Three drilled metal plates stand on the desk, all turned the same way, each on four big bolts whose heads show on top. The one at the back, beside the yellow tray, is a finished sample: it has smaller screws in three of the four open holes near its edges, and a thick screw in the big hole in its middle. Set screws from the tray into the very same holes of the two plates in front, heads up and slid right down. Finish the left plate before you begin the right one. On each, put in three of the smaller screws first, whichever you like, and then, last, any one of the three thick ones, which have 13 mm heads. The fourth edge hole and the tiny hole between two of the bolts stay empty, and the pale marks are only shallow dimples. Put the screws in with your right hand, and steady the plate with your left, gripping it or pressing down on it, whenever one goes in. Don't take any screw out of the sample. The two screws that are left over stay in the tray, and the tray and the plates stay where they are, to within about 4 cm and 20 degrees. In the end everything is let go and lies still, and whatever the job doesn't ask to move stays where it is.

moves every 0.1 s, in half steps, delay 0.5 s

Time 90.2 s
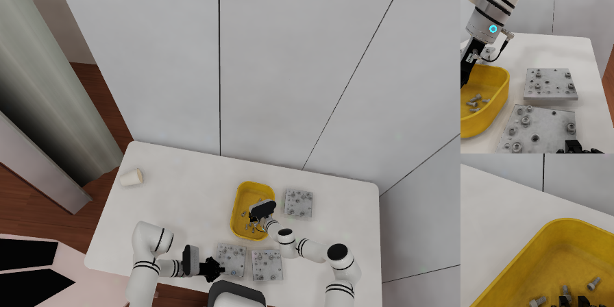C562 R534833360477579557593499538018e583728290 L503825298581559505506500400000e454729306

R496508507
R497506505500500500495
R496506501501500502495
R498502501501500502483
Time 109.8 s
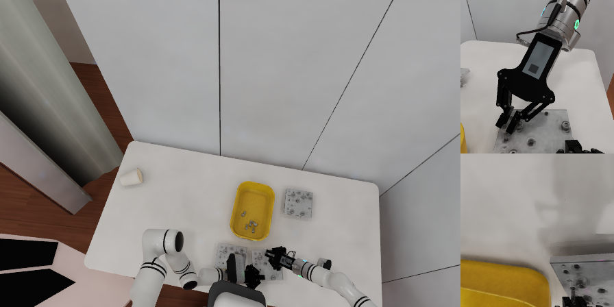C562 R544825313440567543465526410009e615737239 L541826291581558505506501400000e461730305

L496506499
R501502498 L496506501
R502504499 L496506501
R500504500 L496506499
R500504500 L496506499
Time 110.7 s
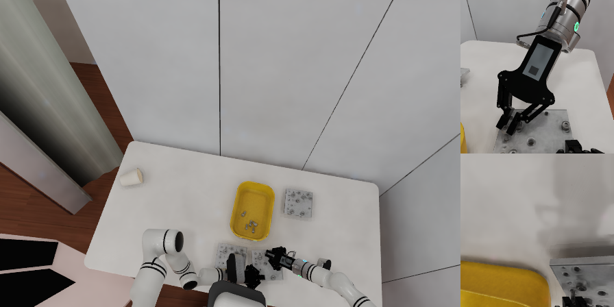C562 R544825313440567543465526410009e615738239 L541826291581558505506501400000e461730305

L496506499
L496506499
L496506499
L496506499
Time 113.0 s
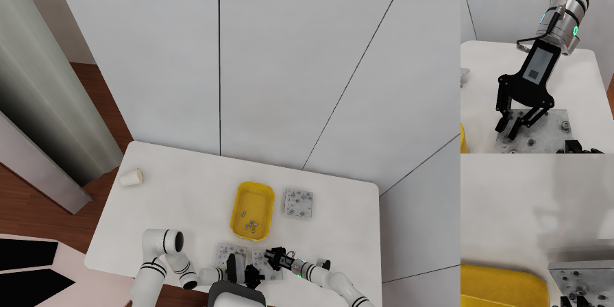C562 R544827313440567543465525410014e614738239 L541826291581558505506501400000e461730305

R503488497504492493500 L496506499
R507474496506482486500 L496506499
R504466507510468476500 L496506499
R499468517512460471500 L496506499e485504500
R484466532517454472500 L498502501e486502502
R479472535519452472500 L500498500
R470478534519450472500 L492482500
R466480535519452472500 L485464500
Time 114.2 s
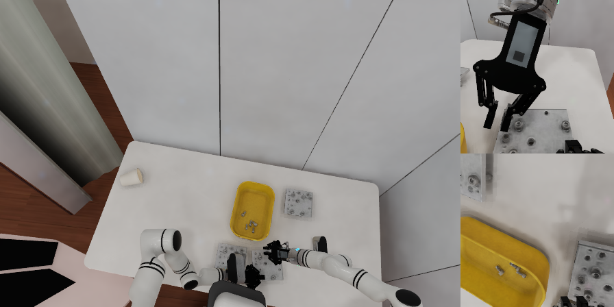C562 R541820316445579527511539409013e616722261 L540826291581559505506500400000e459729305

R460492533523460466500 L474494503
R463496530522462462500 L497494503
R464500527524462460500 L504494501
R467504524523464458500 L504494501
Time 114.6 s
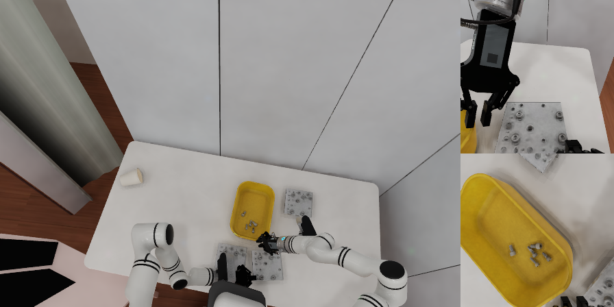C562 R536818322456587522547543423013e607714278 L531821290580560504506500400000e454725308

R472510519521466456500 L504494501e508500500
R474514518519466457500 L504494501
R481520512516470462500 L506498498
R486522508513472465500
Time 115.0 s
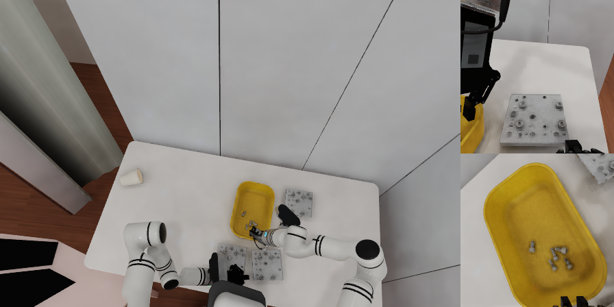C562 R530817329474593527575537445013e592710290 L525821290580560505506500400000e449724308

R490522503509476472500
R490518501509480481500
R496510499505490490500
R493502498
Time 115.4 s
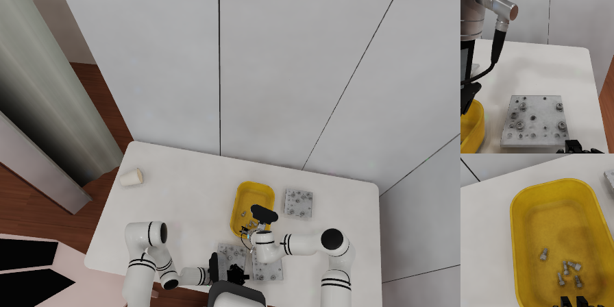C562 R527819334496593537593516468013e573710297 L526820291581559505506500400000e450724309

hold
hold
hold
R499522511
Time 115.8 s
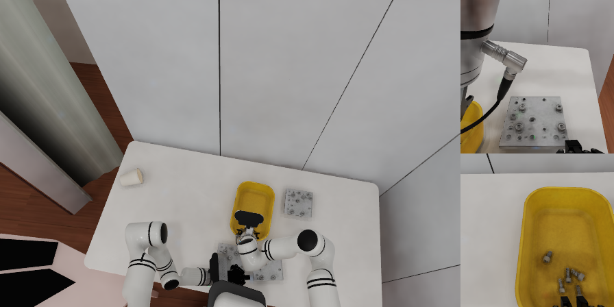C562 R526823335507590543599501483013e561713298 L526820290581559505506500400000e450724308

R501540518
R502534508
R499528504
R501528510
R503528510
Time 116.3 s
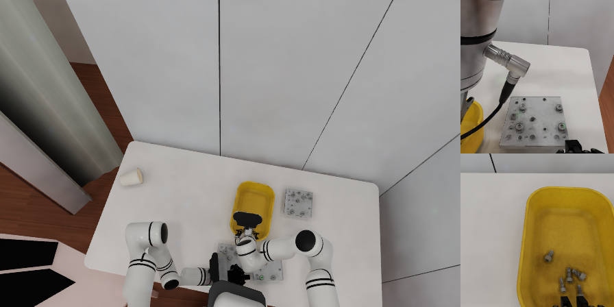C562 R526824336507590544599500484013e560714298 L526820290581559505506500400000e450724308

R499524504
R500516500
R500514500
R501514502
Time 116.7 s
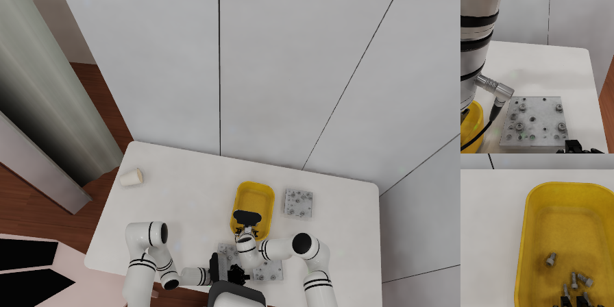C562 R526830339507590544599500484013e558718297 L526820290581559505506500400000e450724308

R501514502
R500514500
R500514500
R500512500
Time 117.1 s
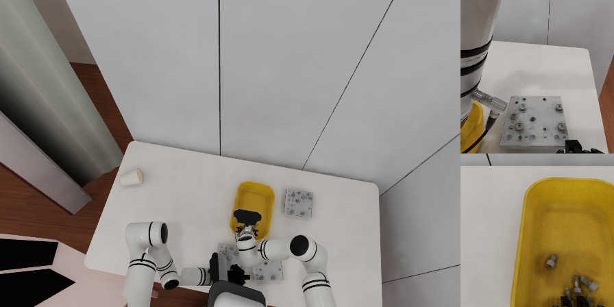C562 R526834341507590544599500484013e558722296 L526820290581559505506500400000e450724308

R499510498
R499506496498500501486
R499504496498500501486
R499502498500500500492
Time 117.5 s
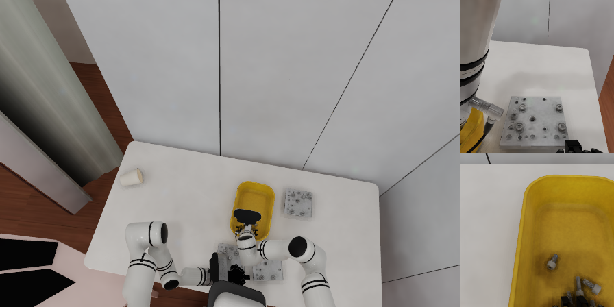C562 R527836342507589544599500484013e557723296 L526820290581559505506500400000e450724308

R499502498500500500492
R499502498500500500492
hold
hold
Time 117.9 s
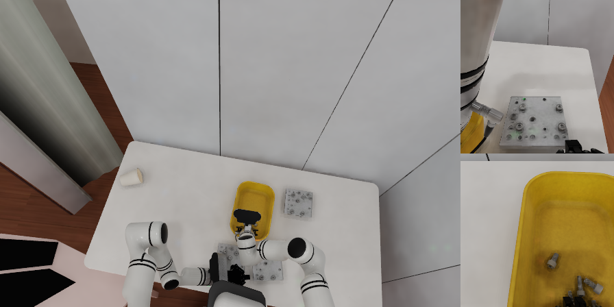C562 R527837342507590544599500484008e557724295 L526820290581559505506500400000e450724308

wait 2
R502492499
R504482501
R502466501495506506493
R501454504495512512493
R504442499494520516493
R504436493491524519493
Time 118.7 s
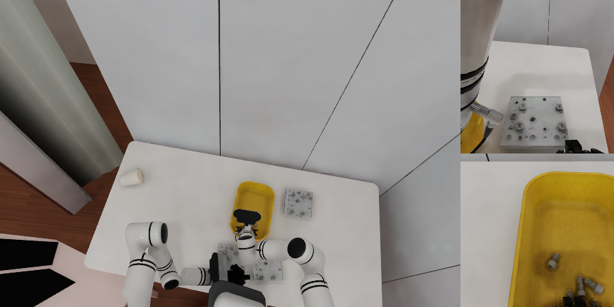C562 R526837342507590544599500484008e557724295 L526820290581559505506500400000e450724308

R509438487487530527492
R516442483484536532492
R530456481481540535493
R534468482481540535493
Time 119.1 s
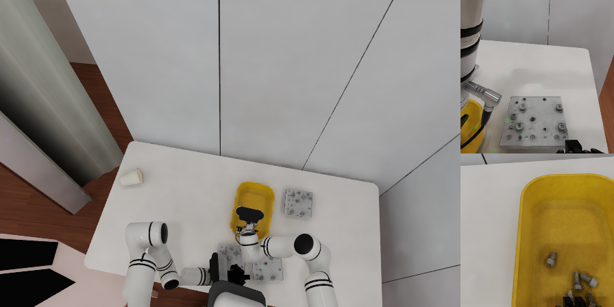C562 R526831339504592539597506478008e562719297 L526820290581559505506500400000e450724308

R544482479481540535492
R541486477481540535492
R547492476481540535492e587500449
R545494476481540535492
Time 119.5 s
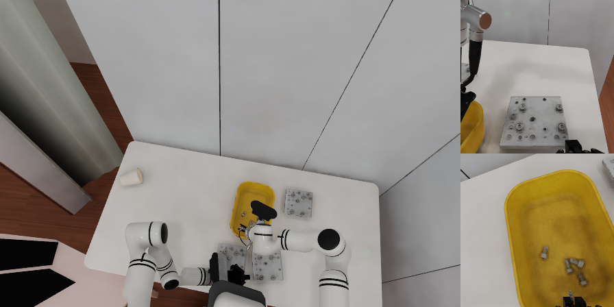C562 R526820334491595528587521455008e575711297 L526820290581559505506500400000e450724308

R550498477481542535492
R550500477479542535492
R555506474477544534492
R554508470477544534492
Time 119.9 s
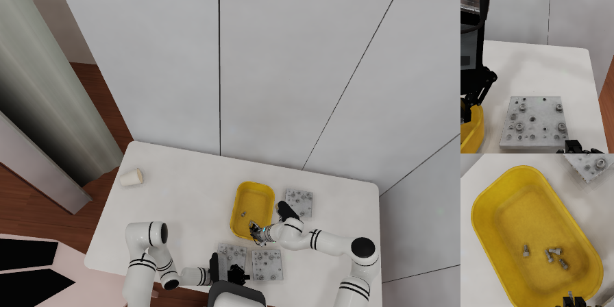C562 R532816328473594519564533430008e594710289 L526820290581559505506500400000e450724308

R551512466477542536492 L525500501
R549514467477540536492 L553500503
R540516465475540536492 L569506501
R534516467475540536492 L568518499
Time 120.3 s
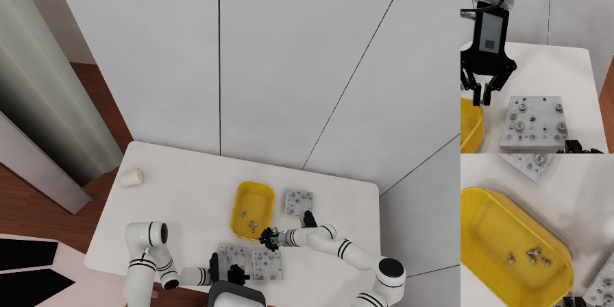C562 R539815323453587516533535412008e609715276 L526820290581559505506500400000e451724308

R529518473477538536492 L547526497
R524518476479538535492 L523532493
R512520484482532532492 L506524492
R503524489485528527492 L500512492
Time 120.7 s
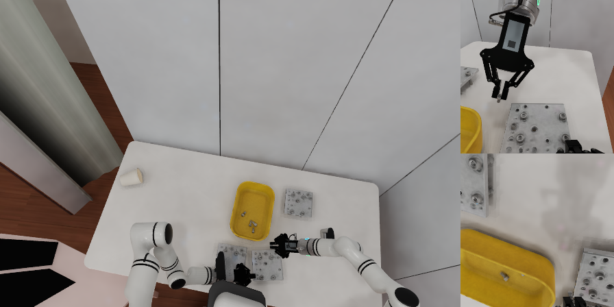C562 R549817318437575520499525403008e616726259 L533820292581559506507501400000e454724308

R492520500490520522492 L496508495
R488520501492514515492 L493510496
R491508505496506507492 L494506495
R495498504 L494506495
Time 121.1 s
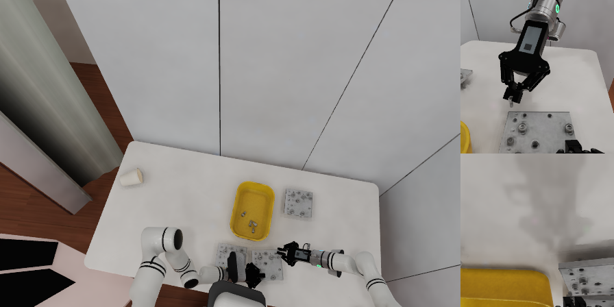C562 R555820314427562529468506405008e614736249 L541825292581559506506501400000e460728306

R500496506 L494506495
R501496504 L494506495
R501496504 L494506495
R501496504 L494506495
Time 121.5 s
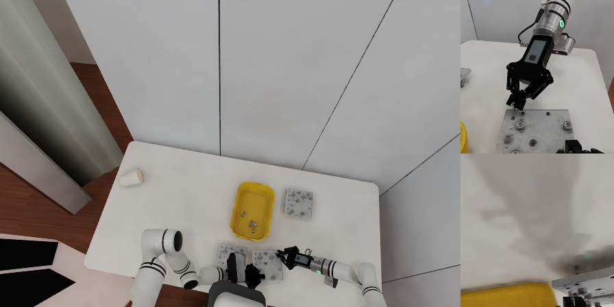C562 R554825313423554534456494411008e609743247 L541826292581558506506501400000e460730305

L494506495
L494506495
L494506495
L494506495
L494506495
L494506495
L494506495
R500504500 L494506495
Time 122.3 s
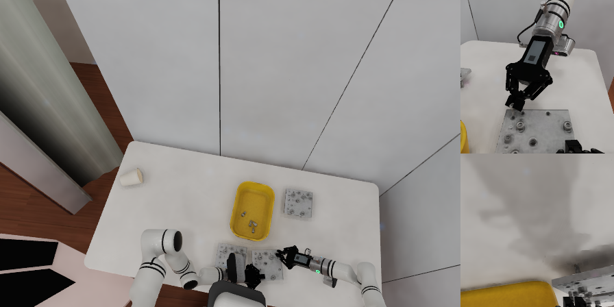C562 R554825313423554534456493411008e609743248 L541826292581558506506501400000e460730305

R500506500 L494506495
R498506499 L494506495
R496504499 L494506495
R498504499 L494506495
R498504499 L494506495
L494506495
R498502499 L494506495
R499504498 L494506495
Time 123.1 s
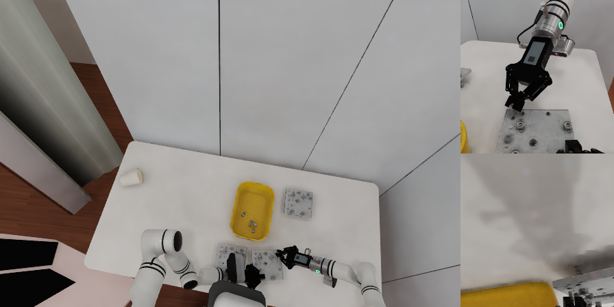C562 R554825313423554534456494411008e608744248 L541826292581558506506501400000e460730305

R500504500 L494506495
L494506495
R498502501 L494506495
R499504498 L494506495
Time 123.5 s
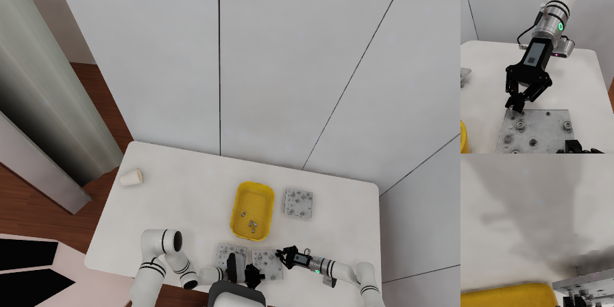C562 R554826313423554534456494411008e608744248 L541826292581558506506501400000e460730305

R499504498 L494506495
R500506500 L494506495
R502508499 L494506495
R501508498 L494506495
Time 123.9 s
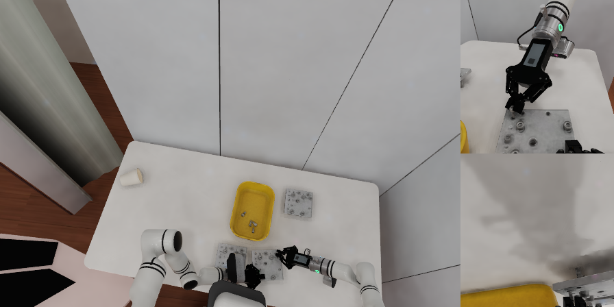C562 R554826313423554534456493411008e608744249 L541826292581558506506501400000e460730305

L494506495
L494506495
L494506495
L495506497
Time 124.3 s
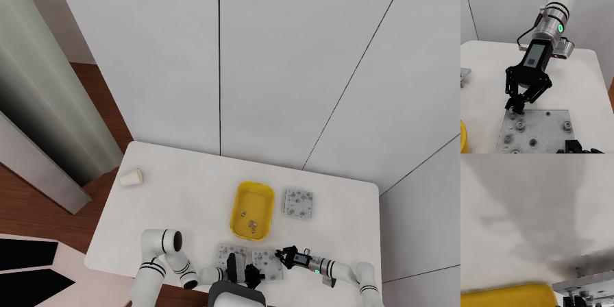C562 R554827313423553534456494411008e607745249 L541826292581558506506501400000e460730305

L495506497
L494506495
L494506495
L495506497
L495506497
L495506497
L495506497
L495506497
R500500500500500500514 L495506497
R500500500500500500505 L495506497
L495506497
L495506497
L495506497
L495506497
L495506497
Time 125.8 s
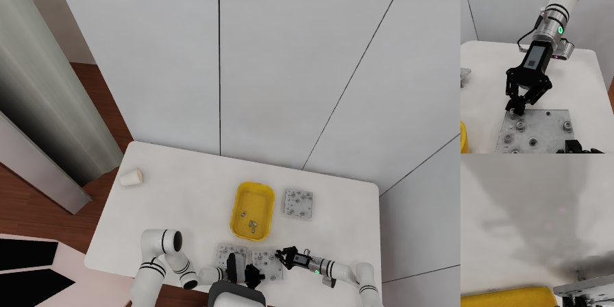C562 R554827313423554534456493411012e607745249 L541826292581558506506501400000e460730305

L495506497
L495506497
R504488499504494493500 L495506497
R508476498508486485500 L495506497
R509476502514476475500 L495506497
R504480505515468466500 L495506497
R489478514519462465500 L499502498
R485480521521460465500 L502498501
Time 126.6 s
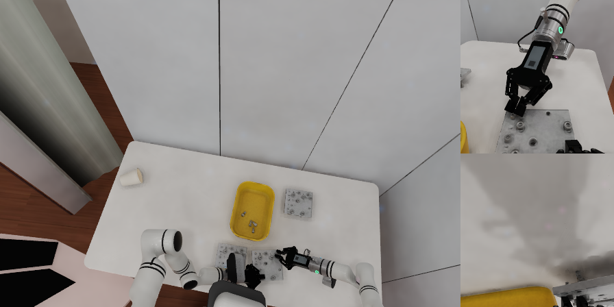C562 R554827313423554534456494410013e608744249 L541826292581558506506501400000e460730305

R480484525521460467500 L494484500e488484510
R475482528524460468500 L487470500e481476514
R471486529525462465500 L466466506
R467486530525462465500 L446468509
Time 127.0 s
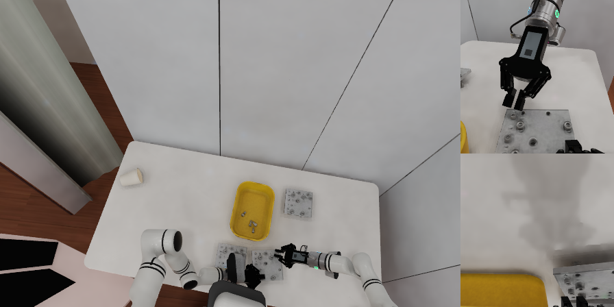C562 R552822313427564525475509404013e613736251 L541826292581558506506501400000e460730305

R466486535528462467500 L437480506
R465486537530462466500 L440484507
R463486538530464466500 L449488504
R460484541532464466500 L460490505e480496502
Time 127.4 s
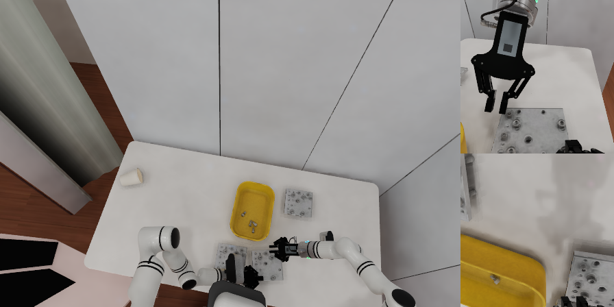C562 R547819316438577516507525403013e614726262 L538824290580560504505500400000e457727306

R461486538531464464500 L483490507e496496501
R456488536533464463500 L502490506
R461494530532466461500 L510488505
R466502525529468458500 L507492504
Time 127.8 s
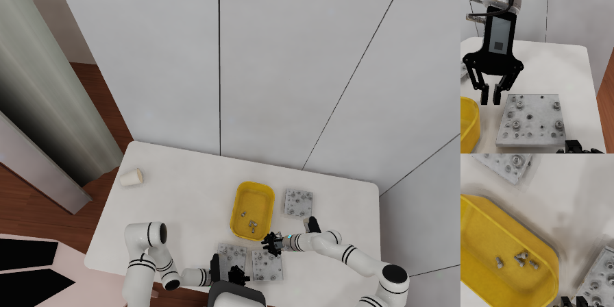C562 R540819321455588516537535414013e608716276 L525821289580560504505500400000e449724308

R471508521527470457500 L506492507
R472510519525472457500 L506492507
R476514517525474457500 L506494505
R478518519525474457500 L503496503
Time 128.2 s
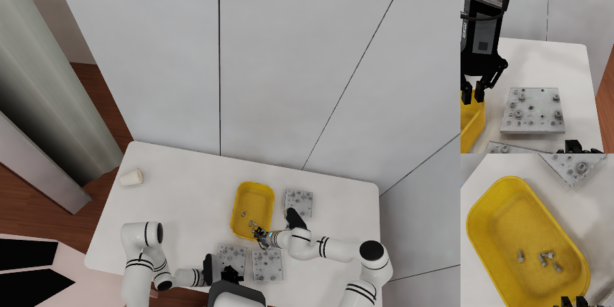C562 R534817328475593527564537432013e595708289 L520821289580560505506500400000e447724308

R482522511520474463500
R488524510517476466500
R494520508513482473500
R491516505511484480500
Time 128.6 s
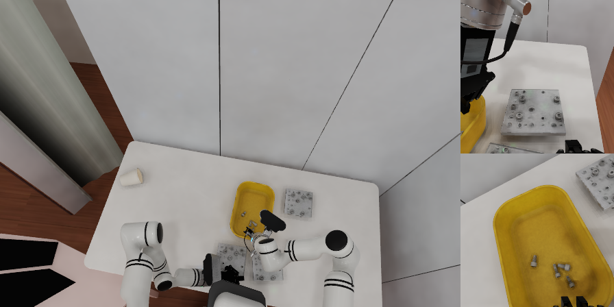C562 R530819333498590543585524453013e575712296 L521821290580559505506500400000e447724308

R497510503507492490500
R496504499
Re492492502
R503498503e494490502
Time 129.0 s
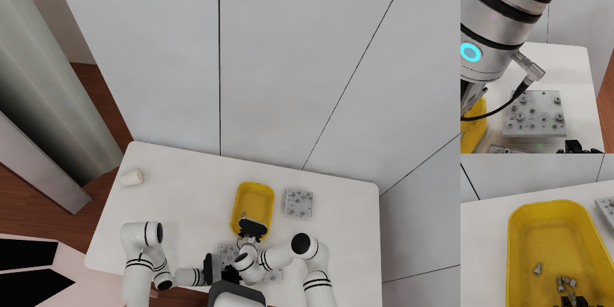C562 R529823336513582556595505470012e557718297 L521820290581559505506500400000e447724309

hold
hold
hold
R505518517
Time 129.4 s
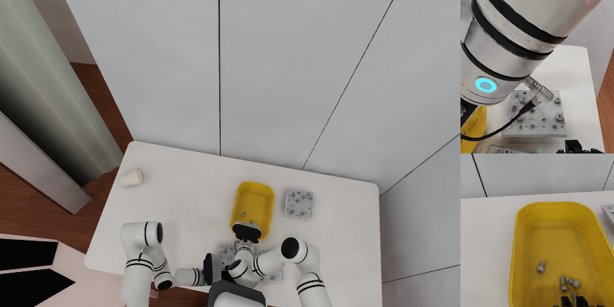C562 R528825336516579560597500474012e552722296 L521820290581559505506500400000e447724309

R508532529
R505526517498498501500
R501524510
R505526517
R507524517
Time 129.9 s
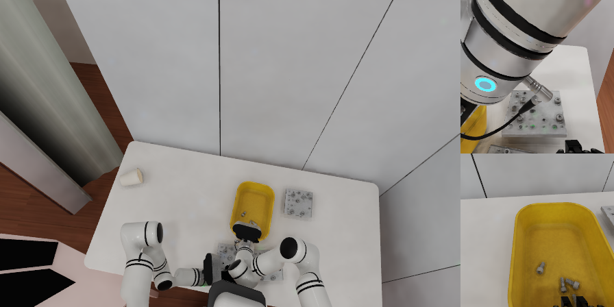C562 R528825337516579560597500475012e551721296 L521820290581559505506500400000e447724309

R500522508
R499514504
R499512504
R501510504
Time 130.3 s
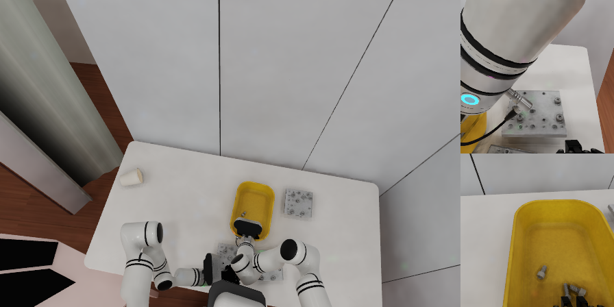C562 R530830342515579560597500476012e552724295 L521820290581559505506500400000e447724309

R501510504
R501512504
R502512506
R501510502
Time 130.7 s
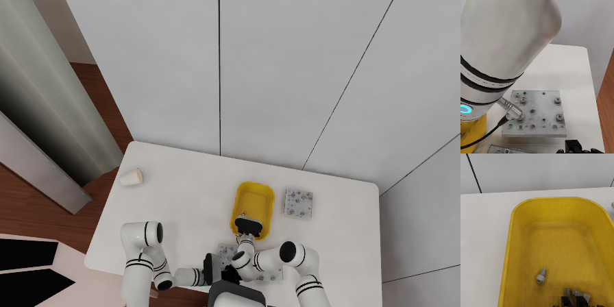C562 R530834344515579560597500475012e552727294 L521820290581559505506500400000e447724309

R499508498
R497506497500500500487
R498502499500500500487
R500502500500500500492
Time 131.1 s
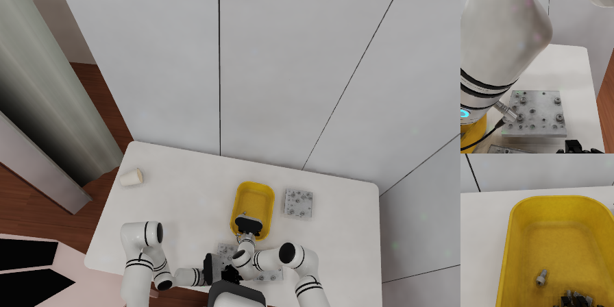C562 R531835345515579560597500476012e551728293 L521820290581559505506500400000e447724309

R500502500500500500492
R499502498500500500492
hold
hold
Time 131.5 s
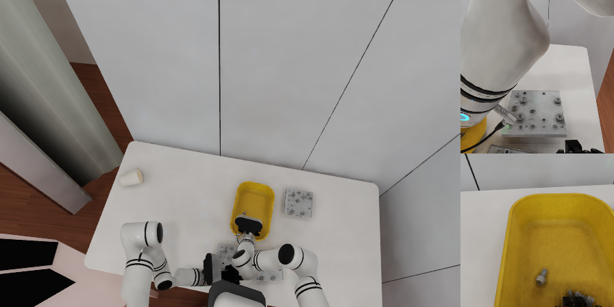C562 R531837345515579560597500475009e551729293 L521820290581559505506500400000e447724309

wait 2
R499484496499502502492
R498466494497504505492
R500436492491516513492
R502420485485526521492
R511420480481532526492
R522430475477538528492
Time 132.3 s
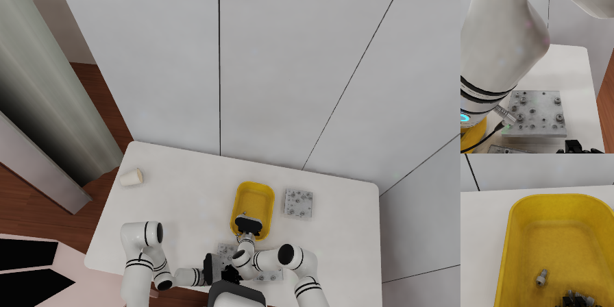C562 R530837345515579559597500475009e552728293 L521820290581559505506500400000e447724309

R533450471475542528492
R539466470474542531492
R549480469474544531492
R552486472475546530492
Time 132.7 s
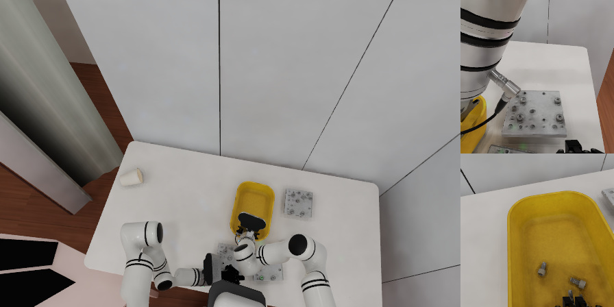C562 R528826338511587548592509463009e558718297 L521820290581559505506500400000e447724309

R556492469477546530492e592484467
R553494468480546531492e594488458
R556498469482546532492 L523500500
R558500471485546534492 L544500502
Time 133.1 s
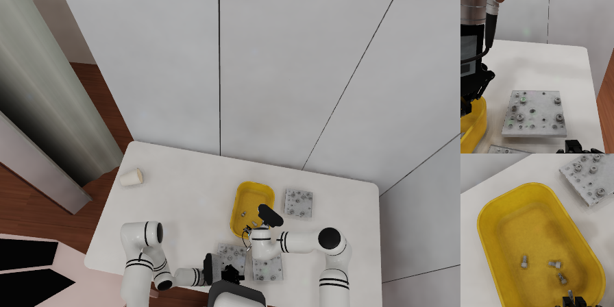C562 R532817330501596528575518436009e575708297 L521820290581559505506500400000e447724309

R561504467487546535492 L565504500
R559506468490546536492 L573510501
R557512467490546538492 L568516499
R554514465488548539492 L555522496
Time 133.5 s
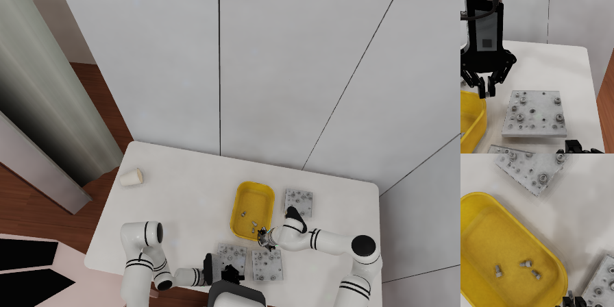C562 R540816322484598513546519414009e594706290 L522820290581559505506500400000e448724308

R554520463487548539492 L533526492
R548524463487544541492 L517528493e521522486
R530530466484538538492 L502522493
R512534469485532534492 L500512492
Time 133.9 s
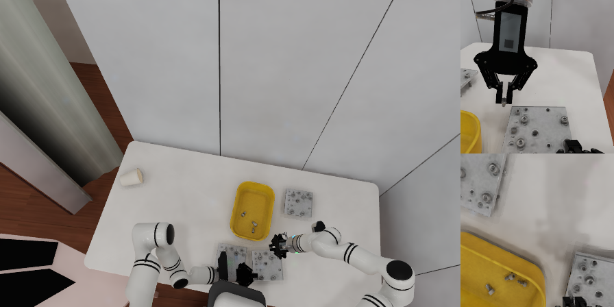C562 R549816316461591514513520403009e612711273 L535821292581558506507501400000e456725308

R496528487491522526492 L496510493
R491528492491516519492 L492510494
R492512500495508510492 L494506495
R498504499 L496506495
